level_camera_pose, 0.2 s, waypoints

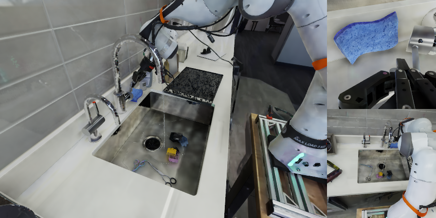R -147 430 779, -58 79 -18, -28 -41 -87, 2. Camera 688, 3 60 80, 100 -5 0
R463608445442579482472459413002

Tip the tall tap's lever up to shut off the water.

R463602440443580481475462411002
